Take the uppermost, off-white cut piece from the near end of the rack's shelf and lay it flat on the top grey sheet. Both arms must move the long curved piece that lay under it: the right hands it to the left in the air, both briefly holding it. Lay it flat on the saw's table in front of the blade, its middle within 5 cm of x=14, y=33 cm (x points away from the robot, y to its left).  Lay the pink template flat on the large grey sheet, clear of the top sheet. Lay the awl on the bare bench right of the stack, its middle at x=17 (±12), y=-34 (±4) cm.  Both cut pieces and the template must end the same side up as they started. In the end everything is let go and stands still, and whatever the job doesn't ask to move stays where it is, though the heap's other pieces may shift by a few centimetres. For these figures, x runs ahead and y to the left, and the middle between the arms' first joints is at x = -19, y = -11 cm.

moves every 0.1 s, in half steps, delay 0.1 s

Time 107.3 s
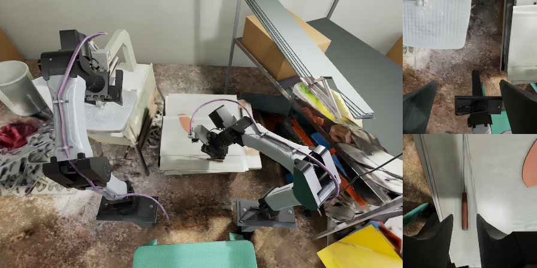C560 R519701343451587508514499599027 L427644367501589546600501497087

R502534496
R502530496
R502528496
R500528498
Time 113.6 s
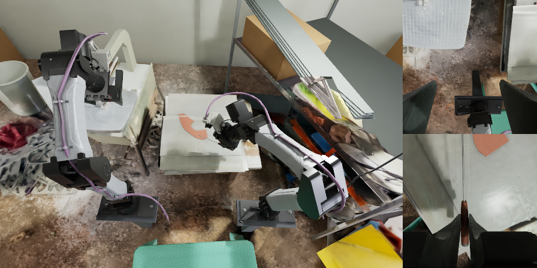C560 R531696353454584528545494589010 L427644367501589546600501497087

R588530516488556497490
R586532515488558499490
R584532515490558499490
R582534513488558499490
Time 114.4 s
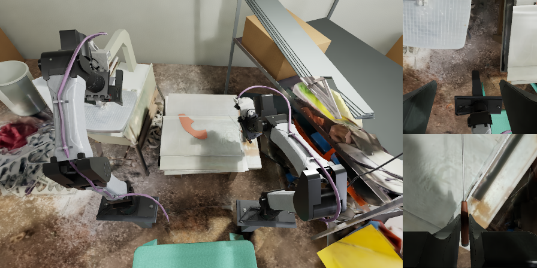C560 R555696366475582551586495551010 L427644367501589546600501497087

R566568515482560502490
R558578514480560502490
R553588508478558502490
R542596499480550500490
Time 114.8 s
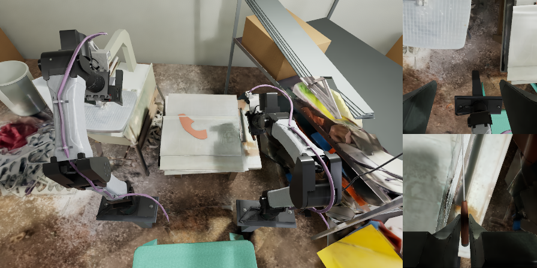C560 R562701372487583555596497526010 L427644367501589546600501497087

R535596492482542500490
R528596477480528500490
R523594469480520498490
R518582466482514498490
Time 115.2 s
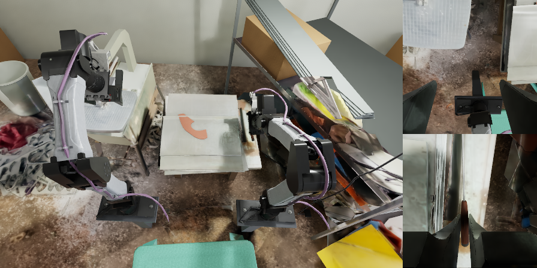C560 R565710376495583555599499511010 L427644367501589546600501497087

R516574466484510498490
R514562464484508498490
R514558464484506498490
R514550464484506500490
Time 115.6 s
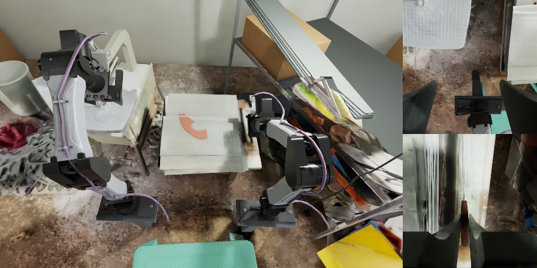C560 R565715376497584554600499508010 L427644367501589546600501497087

R514546464484506500490
R512544464486506500490
R512544464486506500490
R512544464484506500490
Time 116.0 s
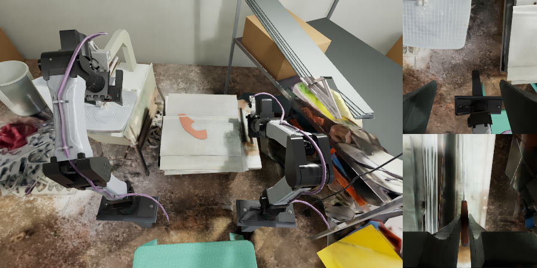C560 R565716376497584554600499508010 L427644367501589546600501497087

R511534473488506499490
R506520485492504499516
R505510491496502498516
R505508493496502498513
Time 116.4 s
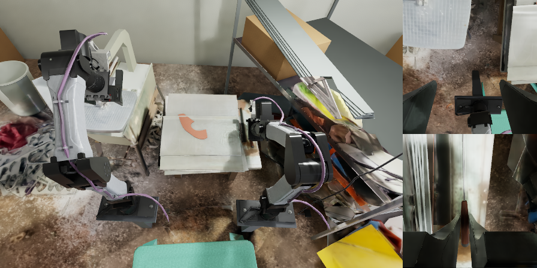C560 R566720373497586550600500506018 L427644367501589546600501497087

R505508493
R505508493
R505508493
R505500493
R505492493
R504472496
R504452500
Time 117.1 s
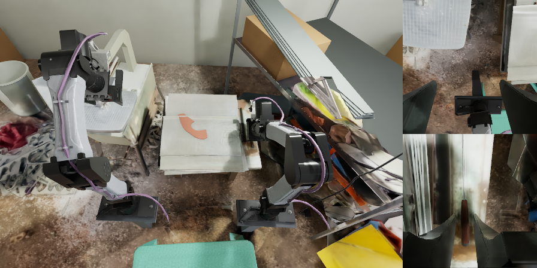C560 R566720372498587549600499506024 L427644367501589546600501497087

R501440510
R495428527514498502500
R492426541521498504500
R491432545523498504500
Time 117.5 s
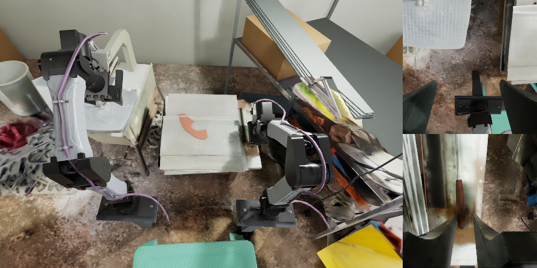C560 R568718366500592540600498505025 L427644367501589546600501497087

R491444543521498504500
R490450537518496502500
R490450537519496504500
R490450537521496504500
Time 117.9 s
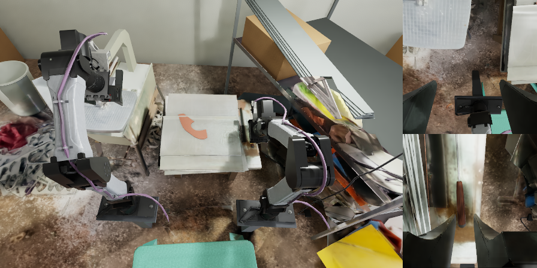C560 R568716368500591542600498504025 L427644367501589546600501497087

R491458531517498504500
R492474521510498503500
R493490511
R494498503
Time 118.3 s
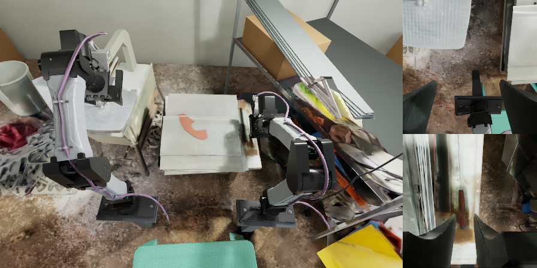C560 R568711372500588548600498504025 L427644367501589546600501497087

R494498503
R496500500
hold
R505488491502504500500
R516476482502508498500
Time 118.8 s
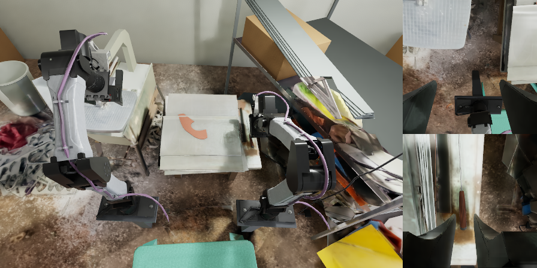C560 R568711372500587549600498504025 L427644367501589546600501497087

R531458468503516494500
R544450459501522492500
R552450458503526490500
R556448460503530488540 L504502502500504500500
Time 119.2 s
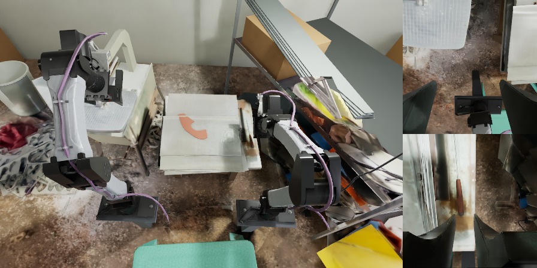C560 R570703367502586550600497500025 L427644367501589546600501497087

R558444459503530488540 L508506501500508500500
R560440459504532485540 L512510501500510500500
R549454474505526487523 L512508501500510500500
R549454472505526487514 L522510502502518498500
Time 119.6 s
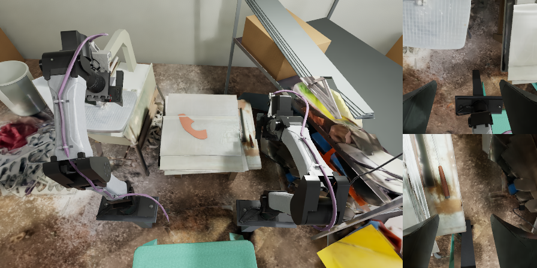C560 R577693360513585551599493487078 L427645367501589545600501496087

R552454464501528488500 L530514503504526498500
R560444457503532488500 L540520502502534498500
R547454475505524489500 L534510498504528498500
R547456473503524490500 L536508498506530497469
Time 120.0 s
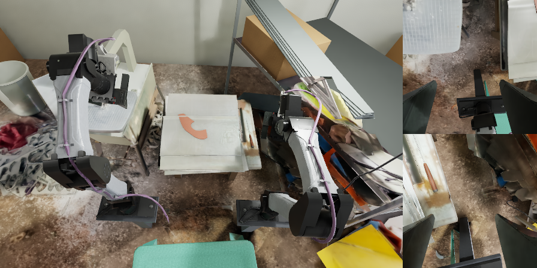C560 R583685355522583552596490475086 L430649368506590544599500486087

R548456464499526490500 L540512498506536497469
R554448462501530488500 L546516497506538497483
R556440464505532487500 L548520499504542498500
R560440461503532488500 L548520501504544498500
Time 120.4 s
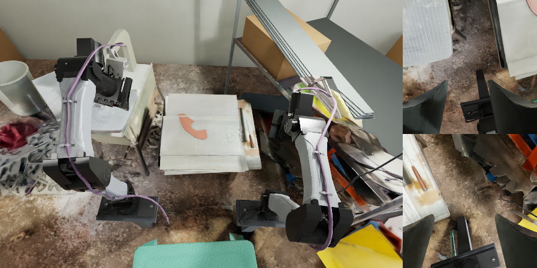C560 R589676350530581550593487465086 L435653369513590543596499471057

R556446462501530488500 L546518501506542497500
R558444463501530488500 L546518501506540497500
R560444461501532488500 L546518499506540495500
R562440461501534488500 L548518497506542495500
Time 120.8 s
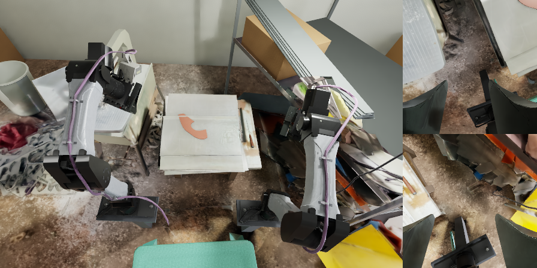C560 R596666344541578547586485451086 L441657370522589539589499453057

R545460471499524490500 L536510496506532495500
R547462475499526490500 L536510498506532497500
R553460470495528492500 L538512500506534497500
R565448465497534490500 L544520499504538496500
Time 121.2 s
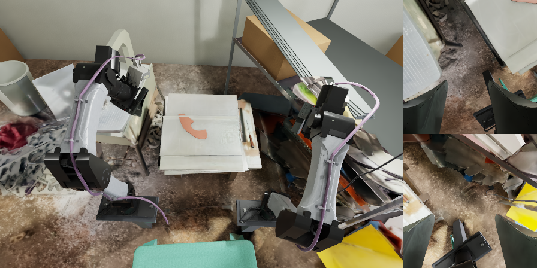C560 R603657340549575544578483440086 L446660370528589536580499441057

R549464474497526492500 L536516498504530496500
R551468474495526492500 L538518500502532496500
R557464474493530493500 L540522502502536496500
R567452470495536492500 L547528503502540496500
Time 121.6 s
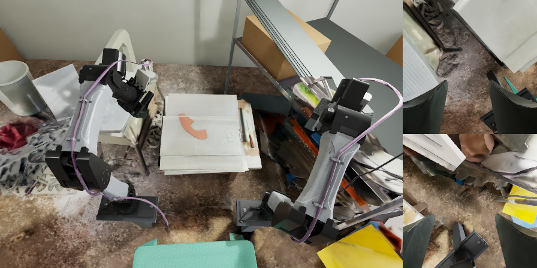C560 R610648336558572539569483429086 L450662370533588533571500429057

R571450472495538491500 L549536505500542496500
R574452474497540492500 L553538504497546494500
R568462478495538492500 L549534503497542494500
R573466484495542494500 L553536504499544494500
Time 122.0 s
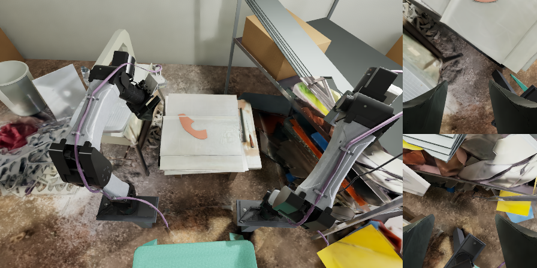C560 R620638333567568529554482418086 L456667371539588526556499417057

R577466487497546494500 L557538504501548494500
R567476489497540494500 L548532501499542494500
R569486490497544494500 L550536500499544494500
R578486491498550496500 L555538502499550494500
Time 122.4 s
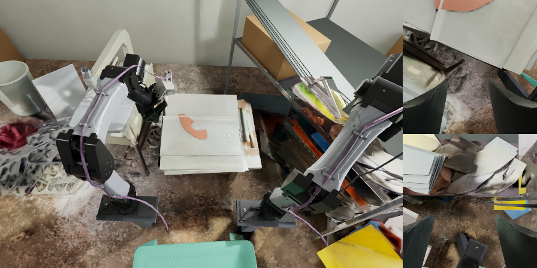C560 R630631333573566517538482409086 L463672372544588517539498408057

R564494493498542496500 L546532501499540494500
R572508496500544496500 L549532503501542494500
R578510493500550498500 L555532502503548494500
R591522490502558498500 L565538505501556492500
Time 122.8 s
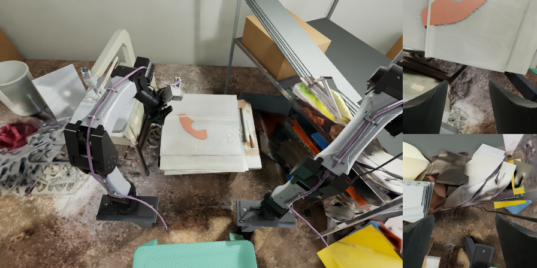C560 R639628334576565505520484403086 L469677373547588507519498402057

R596542491502560500500 L567540507501558492500
R567540487500544502500 L549520509503542492500
R558544479502544502500 L549512509507542489500
R559550473504546502500 L553512510507544489500
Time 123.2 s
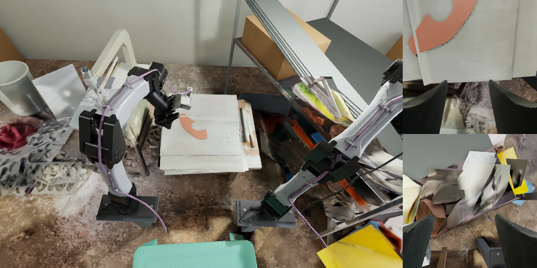C560 R651633335574566489496487401086 L476685374547588494495496400057

R554548476502540502500 L549514507503540492500
R554564476501540508500 L551520504501540492500
R553572474501542510500 L551520506503542492500
R549570472501540508500 L551516506503538490500
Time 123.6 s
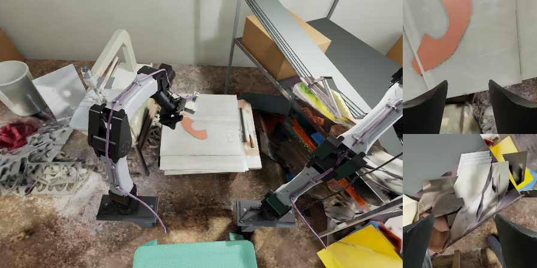C560 R658639332570568478479491403086 L482688375546587486477497403057

R547578473501540510500 L551520504503540490500
R545582469501540512500 L551520506503542490500
R545588469500538514500 L551520506503540490500
R539592472498534516500 L547518505501536490500
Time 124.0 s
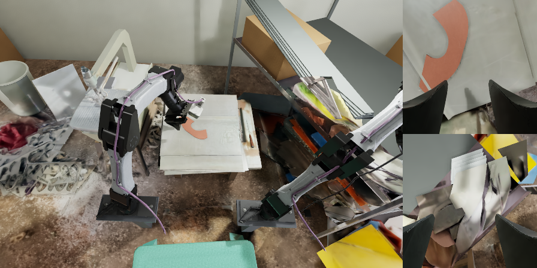C560 R665647329563572470461495408086 L487693376544587477458497409057

R530584477498528516500 L543514503501532490500
R522574477498524514500 L539510506503528490500
R518570480498522514500 L535508504501524492500
R516568480496518515500 L532506500501520492500
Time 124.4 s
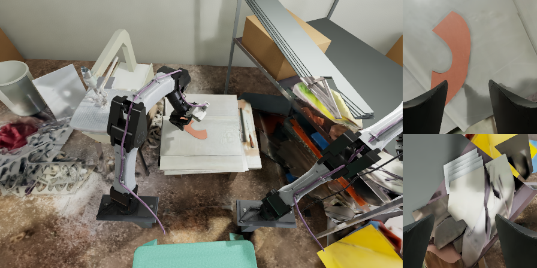C560 R670654326556575464450497414086 L492696377541587471446498416057

R512562483494516515500 L528506501501516492500
R510560485494512515500 L524504499499514494500
R510556485494512515500 L524504501499512494500
R510554483494512515500 L524506499499512494500
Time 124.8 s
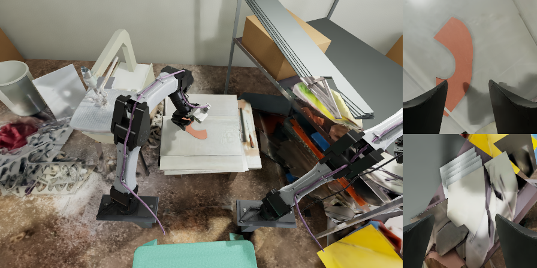C560 R671658326552577463445497417086 L494697377540587469440499420057

R510554483493512513500 L522506500497512494500
R510548485493510511500 L522506500497512494500
R507538487493508509500 L520504500499508494500
R507538487493506511500 L518502498499506494500
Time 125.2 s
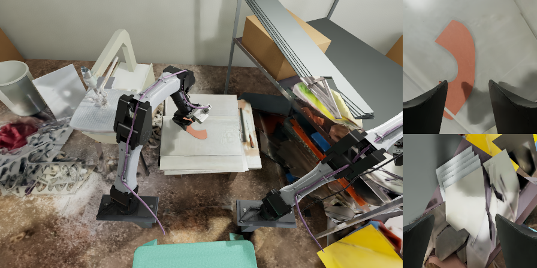C560 R672661325549578462442496419086 L495698378539586467437499422057

R507536487493506511500 L516500496499504494500
R507536487491506509500 L516500498499504494500
R505530489491504507500 L514500496498504496500
R505526489493504507500 L514500496498504496500
